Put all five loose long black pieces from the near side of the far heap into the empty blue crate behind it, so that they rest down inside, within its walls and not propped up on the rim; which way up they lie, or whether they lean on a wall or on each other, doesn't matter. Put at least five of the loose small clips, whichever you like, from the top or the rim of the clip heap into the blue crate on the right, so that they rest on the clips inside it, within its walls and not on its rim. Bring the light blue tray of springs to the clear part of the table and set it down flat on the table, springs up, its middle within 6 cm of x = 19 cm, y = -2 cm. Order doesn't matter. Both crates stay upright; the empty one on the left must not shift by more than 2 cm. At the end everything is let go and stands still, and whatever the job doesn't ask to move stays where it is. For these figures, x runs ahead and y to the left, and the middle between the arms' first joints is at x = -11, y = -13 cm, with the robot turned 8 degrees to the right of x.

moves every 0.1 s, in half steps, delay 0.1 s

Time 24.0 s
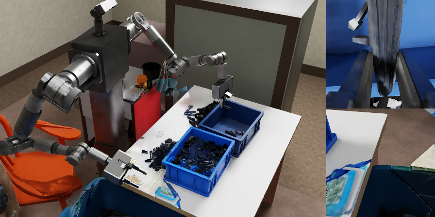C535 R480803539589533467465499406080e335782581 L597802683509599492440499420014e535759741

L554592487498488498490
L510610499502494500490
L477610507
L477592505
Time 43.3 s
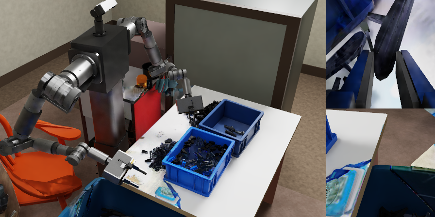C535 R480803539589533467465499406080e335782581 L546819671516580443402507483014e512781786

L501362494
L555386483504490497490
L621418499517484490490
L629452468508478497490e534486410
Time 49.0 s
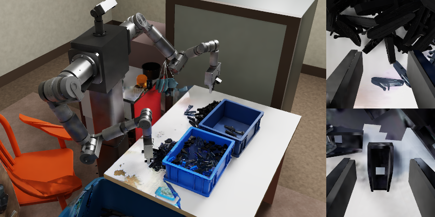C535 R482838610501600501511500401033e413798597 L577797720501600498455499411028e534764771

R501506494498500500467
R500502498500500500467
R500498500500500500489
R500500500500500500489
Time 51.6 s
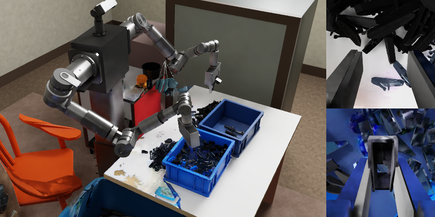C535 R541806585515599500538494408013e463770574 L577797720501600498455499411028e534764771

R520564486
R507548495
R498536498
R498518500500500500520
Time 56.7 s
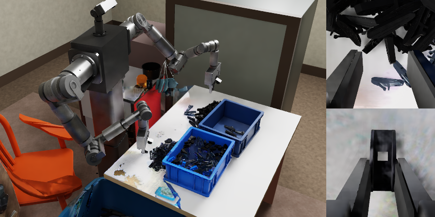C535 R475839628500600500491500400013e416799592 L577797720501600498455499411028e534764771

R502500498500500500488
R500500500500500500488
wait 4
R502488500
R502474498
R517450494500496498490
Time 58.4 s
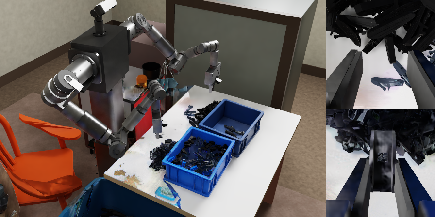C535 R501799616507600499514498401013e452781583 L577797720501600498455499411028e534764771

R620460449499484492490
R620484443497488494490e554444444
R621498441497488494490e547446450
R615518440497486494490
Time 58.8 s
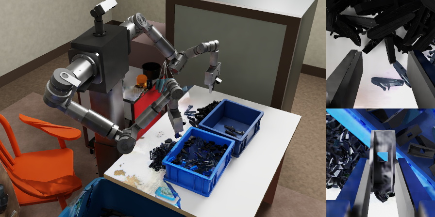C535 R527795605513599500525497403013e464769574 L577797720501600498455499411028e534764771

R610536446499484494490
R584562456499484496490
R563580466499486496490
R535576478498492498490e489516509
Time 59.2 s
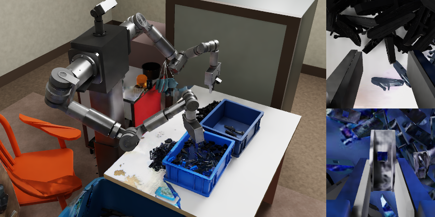C535 R548807596519598501537494407013e467765570 L577797720501600498455499411028e534764771

R516564488500496500490e488518517
R506546499
R500532502
R498516500500500500514
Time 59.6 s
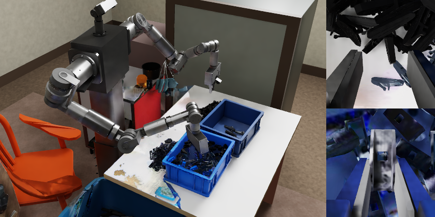C535 R550817594519598501539494408013e465767570 L577797720501600498455499411028e534764771

R498506500500500500513
hold
hold
hold
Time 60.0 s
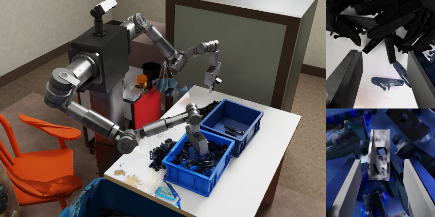C535 R550818594519598501539494408027e465768571 L577797720501600498455499411028e534764771

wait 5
R500486500
R498474502
R486446502500498502500
R473424503498494504500
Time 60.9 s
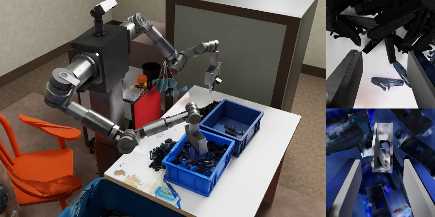C535 R546814594516599501540494409027e465767570 L577797720501600498455499411028e534764771

R447416507498490504500
R418416512499486508500
R394446512499486506500e477528505
R381472513498488504500e461548509
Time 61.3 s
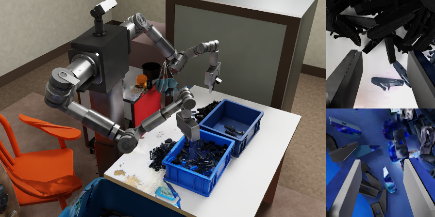C535 R531795597512599501549495413027e464768569 L577797720501600498455499411028e534764771

R370496520499490506500
R369506517499490506500
R373526516499490506500
R379542515499488508500
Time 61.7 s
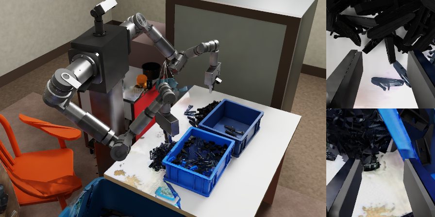C535 R503797600507600501556497417027e453779569 L577797720501600498455499411028e534764771

R400576511499486510500
R424604508499486508500e417554469
R448602499499492508500e426542462
R469592488497496506500
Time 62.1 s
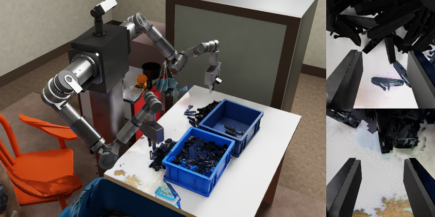C535 R487815603502600501563499423027e439789567 L577797720501600498455499411028e534764771

R483564492
R491540493
R497516496
R498504498
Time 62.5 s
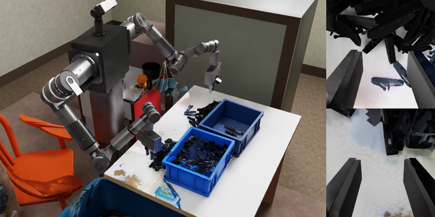C535 R485824601501600500564500423027e432792564 L577797720501600498455499411028e534764771

hold
hold
R497510496
R493518489
R486534480
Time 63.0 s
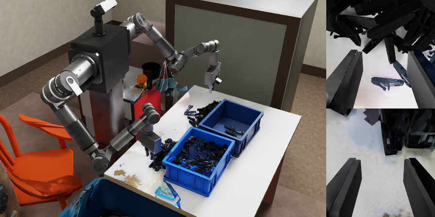C535 R485826600501600500564500423027e430793562 L577797720501600498455499411028e534764771

R483548474
R487544478
R490536487
R501530496
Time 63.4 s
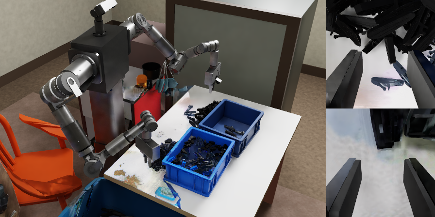C535 R483834596502600501564499423027e424795559 L577797720501600498455499411028e534764771

R506526503
R511516507
R513508512
R511502511
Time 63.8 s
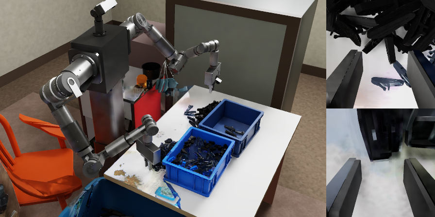C535 R484839597500600500563500423027e423795560 L577797720501600498455499411028e534764771

R507500507
R504500502500500500474
R502500500500500500474
R502500500500500500489
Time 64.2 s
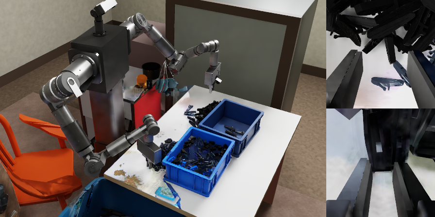C535 R485839598500600500564500423013e424795561 L577797720501600498455499411028e534764771

R500500500500500500489
R500500500500500500489
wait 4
R496488501
R492476503
R494456503
R496440501
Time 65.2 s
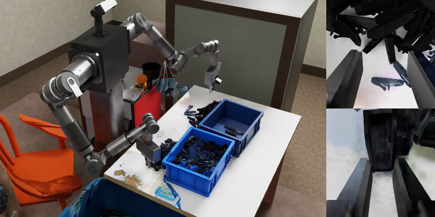C535 R482834598499600499564500423013e426794561 L577797720501600498455499411028e534764771

R510416499501500494490
R521398497501500492490
R537382493499500492490
R547374492499500492490
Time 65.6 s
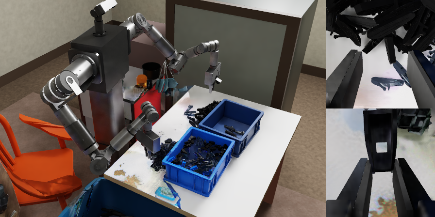C535 R485814597501600499564498423013e437789561 L577797720501600498455499411028e534764771

R578394486501498490490
R606416477501498490490e590424473
R619448471501502494490e575428465
R628474464499502494490
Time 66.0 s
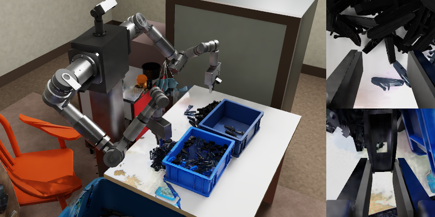C535 R506796594508600501564496423013e454776559 L577797720501600498455499411028e534764771

R626498464499500494490
R624512464499500494490
R586548475499502496490
R550582486501502496490
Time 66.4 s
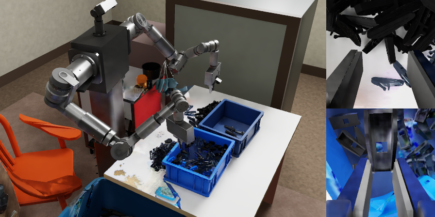C535 R531800586514599500563491423013e461769557 L577797720501600498455499411028e534764771

R517582494e469540518
R496570498500500500490e469540520
R495552507
R496536501
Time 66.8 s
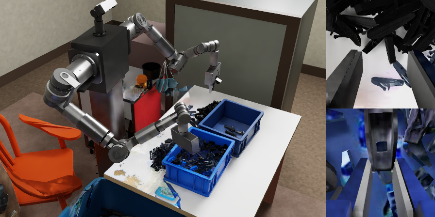C535 R533815586515599501563491423013e457773559 L577797720501600498455499411028e534764771

R498518500500500500514
R498504500500500500512
hold
hold
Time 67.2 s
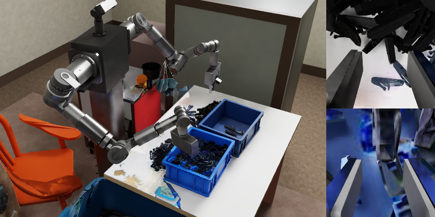C535 R533817586515599501563491423025e456775559 L577797720501600498455499411028e534764771

hold
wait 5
R500486500
R500472500
R502438498500502498500
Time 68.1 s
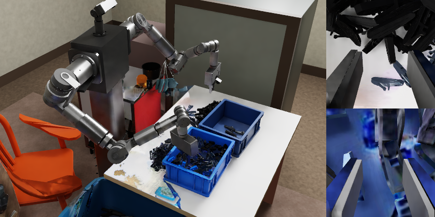C535 R532816585514599500564491423025e457774559 L577797720501600498455499411028e534764771

R504410501501502496500
R476406527501504490500
R447412554504506488500e497510536
R421454579503502490500e477536553
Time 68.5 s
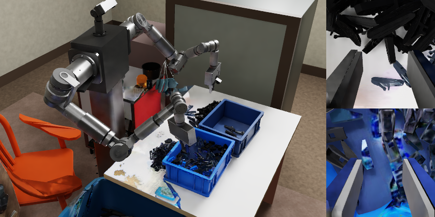C535 R527796590519598500560488421025e458773562 L577797720501600498455499411028e534764771

R405494597503502490500
R399526596503502492500
R401544592503502492500
R406564587503502492500
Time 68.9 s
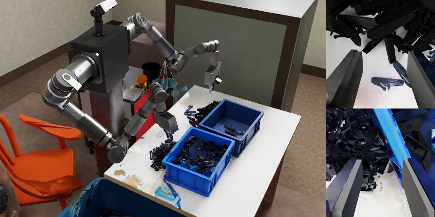C535 R507799609526597501556486419025e448783572 L577797720501600498455499411028e534764771

R409578581503502494500
R430584562502502496500
R452584544
R475562521e452522494
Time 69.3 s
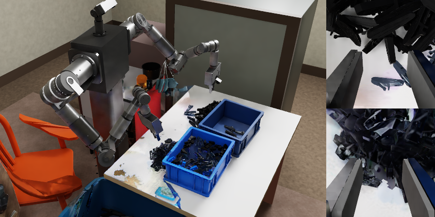C535 R493815624531595503555485418025e433793578 L577797720501600498455499411028e534764771

R494542503
R500520498
R498506498
hold
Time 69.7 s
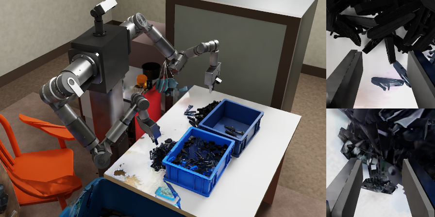C535 R492820624530595503555485418025e428796577 L577797720501600498455499411028e534764771

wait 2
R502510498
R503522494
R503536492
R505544491
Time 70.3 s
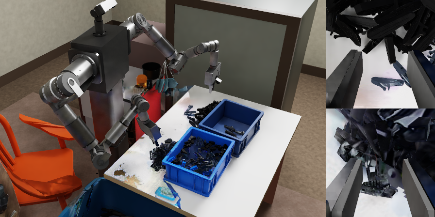C535 R493824624530595503555485417025e426797576 L577797720501600498455499411028e534764771

R505536493
R504524497
R504518499
R504518501
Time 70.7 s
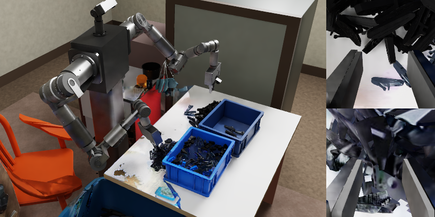C535 R494830623530595503555486417025e423797574 L577797720501600498455499411028e534764771

R502514500
R500508498
R502504500500500500476
R502502500500500500476
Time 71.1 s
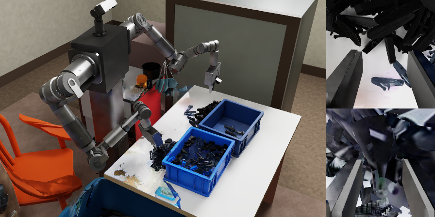C535 R495832623530595503554485417006e422798574 L577797720501600498455499411028e534764771

R500500500500500498495
R500500500500500500495
R498500500500500500495
hold
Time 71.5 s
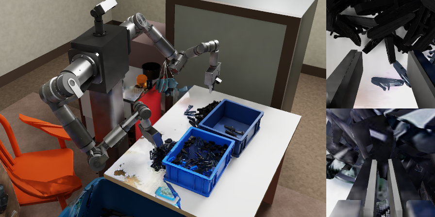C535 R495832623530595503554485417006e422798574 L577797720501600498455499411028e534764771

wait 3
R492490497
R484480496
R480458495
R479442493
R490412497
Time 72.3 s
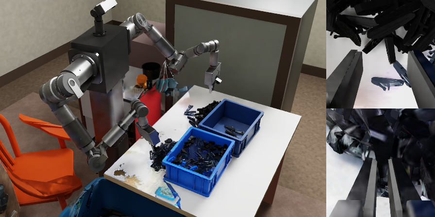C535 R489826621529596502555485418006e425796575 L577797720501600498455499411028e534764771

R500386500500502500495
R527376493
R548374486
R583408466500500498495
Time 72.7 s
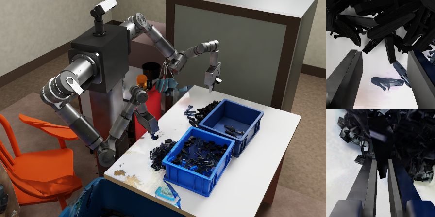C535 R492801619528596502554486417006e439789577 L577797720501600498455499411028e534764771

R611440450
R619470437
R622488433
R616504432498504502495
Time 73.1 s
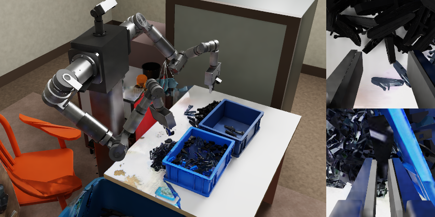C535 R517794608528596502555486418006e454779573 L577797720501600498455499411028e534764771

R616512432
R611528436
R607540437
R594558444
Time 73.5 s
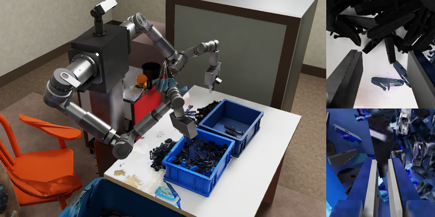C535 R541800594528596501554485417006e461771567 L577797720501600498455499411028e534764771

R583568452499502504495
R555566467
R533556480e502500516
R515544492e495510520
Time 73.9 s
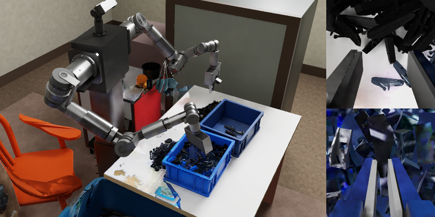C535 R555813585527596500553485417006e464768566 L577797720501600498455499411028e534764771

R502532502
R500516502500500500521
R500504500500500500521
R500500500500500500508
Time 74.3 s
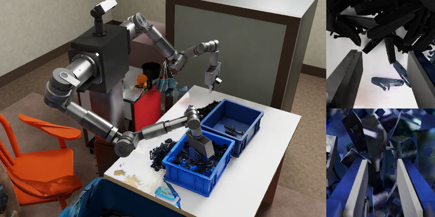C535 R556817585527596500553485417026e463769568 L577797720501600498455499411028e534764771

hold
hold
hold
hold
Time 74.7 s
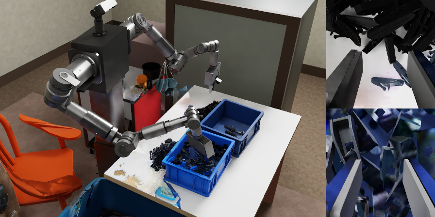C535 R556817585527596500553485417026e463769568 L577797720501600498455499411028e534764771

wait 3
R500488502
R498476504
R487456523500498502500
R477442539499494504500
R467430566499490506500
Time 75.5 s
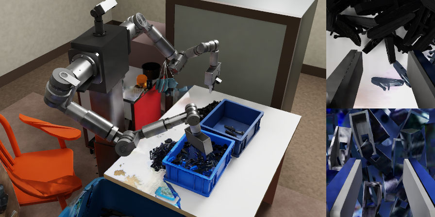C535 R551810589523597500555487418026e465767570 L577797720501600498455499411028e534764771

R455426585499488508500
R447438600497486508500e512486562
R442454607497488508500e507490571
R436470619501488508500
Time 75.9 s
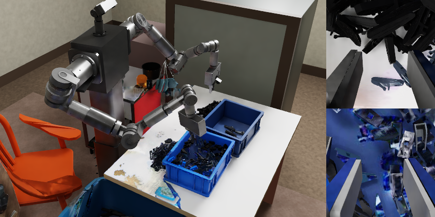C535 R540797609517599501563490423026e468764580 L577797720501600498455499411028e534764771

R437482615499488508500
R435498617499488508500
R433508616499488508500
R434532608499486510500
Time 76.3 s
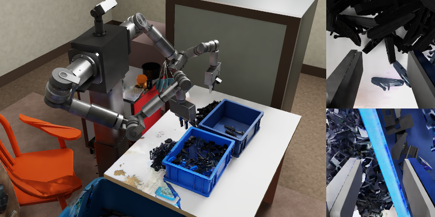C535 R527795632511599501569493428026e466764594 L577797720501600498455499411028e534764771

R438552605498484512500
R449580582498486512500
R462600558497486510500
R472596531497492508500
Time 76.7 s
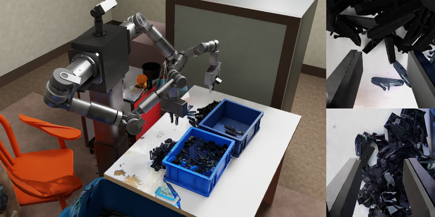C535 R516811652503600501577498436026e462767602 L577797720501600498455499411028e534764771

R479584509498496504500
R483558504
R488536498
R496518499
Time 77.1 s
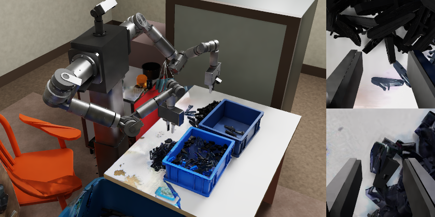C535 R513823653502600501578499437026e458772602 L577797720501600498455499411028e534764771

R500504500e505498491
Re507496491
R501500496
hold
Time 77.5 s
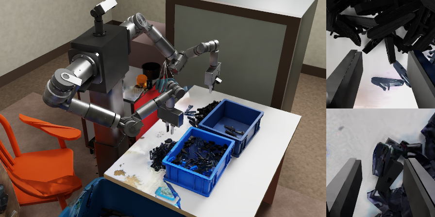C535 R512825653501600501578500438026e458772601 L577797720501600498455499411028e534764771

hold
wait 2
R497504494504508502500
R494508487505518505500
R487516472513536510500
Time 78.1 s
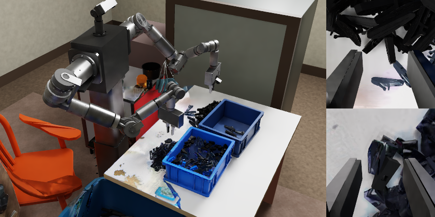C535 R512825651500600502574501432026e457774599 L577797720501600498455499411028e534764771

R479524463518552516500
R480530467514544514500e477530459
R486528480511530509500e483524463
R492528487505514505500
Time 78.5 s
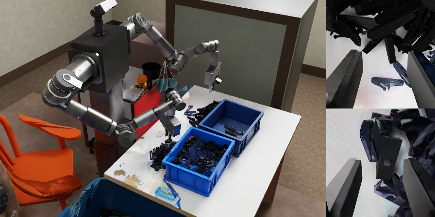C535 R509830646493599514548516414026e453779594 L577797720501600498455499411028e534764771

R494530497
R496518499
R498504500
hold
